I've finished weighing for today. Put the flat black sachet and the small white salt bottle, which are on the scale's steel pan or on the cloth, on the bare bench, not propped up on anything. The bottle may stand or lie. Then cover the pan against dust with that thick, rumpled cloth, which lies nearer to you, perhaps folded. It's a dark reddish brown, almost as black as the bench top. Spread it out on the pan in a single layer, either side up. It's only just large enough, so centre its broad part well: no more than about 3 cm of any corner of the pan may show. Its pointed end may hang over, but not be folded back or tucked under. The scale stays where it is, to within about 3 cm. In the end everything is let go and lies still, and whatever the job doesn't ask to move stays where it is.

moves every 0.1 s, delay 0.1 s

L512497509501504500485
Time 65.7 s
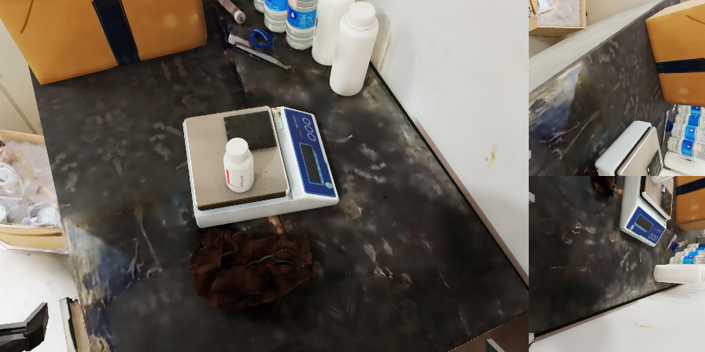C560 R579652286471557577594500535107e583621161 L417654296518558579598499479107e421642178

L524494517502508499485
L527493520502509499489
L527493520502509499500
L529492521502509498500
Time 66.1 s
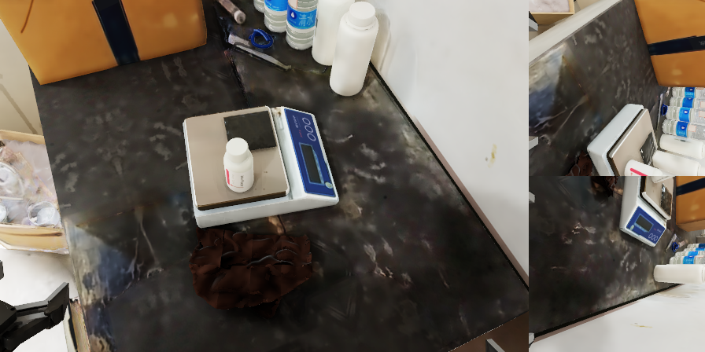C560 R579652286471557577594500535107e583621161 L426652302526556578595499469092e418642183

L528493520502509499500
L528493520502509499500
L529493521502510499500
L527492520502509499500
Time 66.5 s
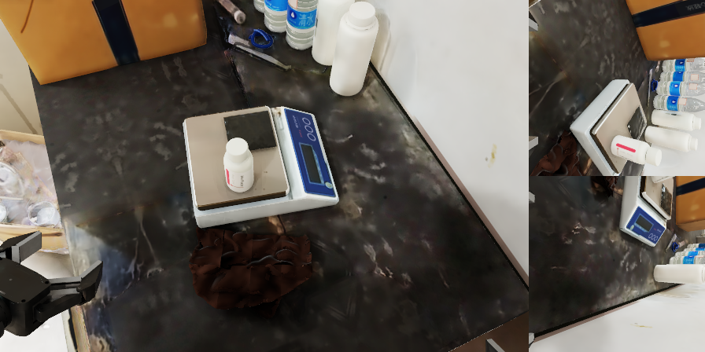C560 R579652286471557577594500535107e583621161 L438649310537554576590498457092e415644193

L527492520502509499500
L529492520502510499500
L527492520502509499500
L528492520502509499500
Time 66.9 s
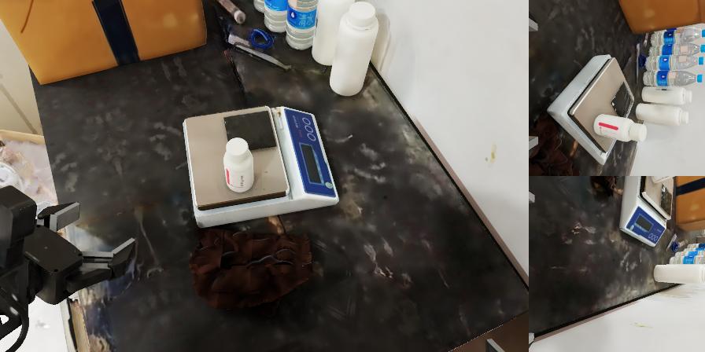C560 R579652286471557577594500535107e583621161 L449646317548551571584498445092e412644204

L529492521502509498500
L527493520502509499500
L527493520502509499500
L528492520502509499500
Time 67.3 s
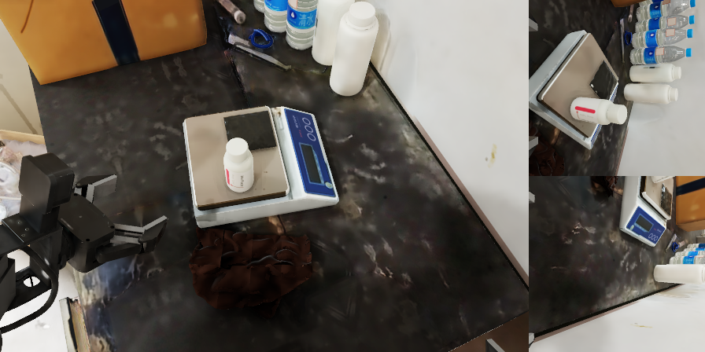C560 R579652286471557577594500535107e583621161 L460643325558548566576498435092e412643216

L525493518502508499500
L515495512502505500500
L512497510501504500500
L513497510501504499500
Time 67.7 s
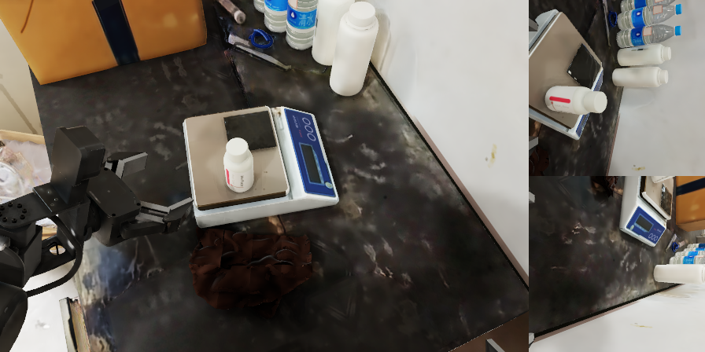C560 R579652286471557577594500535107e583621161 L469641331564546561569499428092e412641224

L512496510501504499500
L510497507501503500500
L508497506501503500500
L507498505
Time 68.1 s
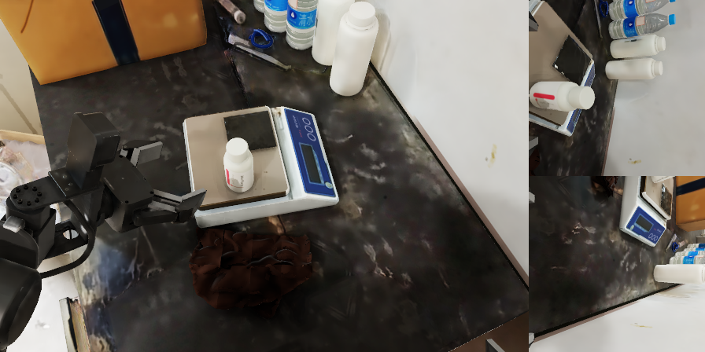C560 R579652286471557577594500535107e583621161 L474640334568545558565499424092e413640229

L505499505500501500500
L505499505500502500500
L504499504
L504499504501501500500
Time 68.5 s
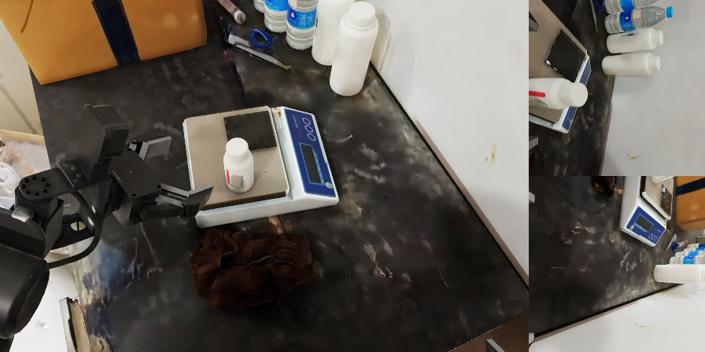C560 R579652286471557577594500535107e583621161 L476639336570544557563499423092e414640232

L504499503
L502500502
hold
hold
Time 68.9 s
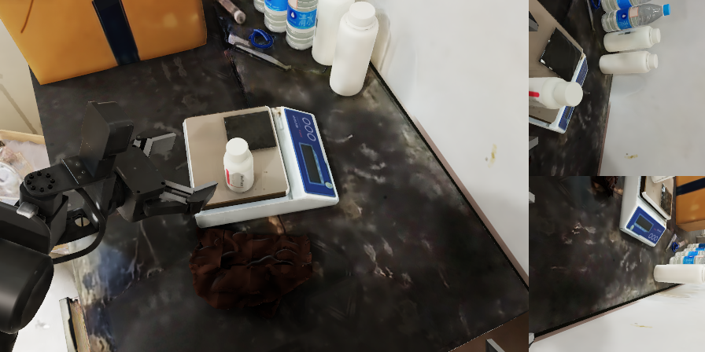C560 R579652286471557577594500535107e583621161 L477639337570544556563500422092e415640233

hold
L510509506
L520517510
L521518507
L517514507
L514512507
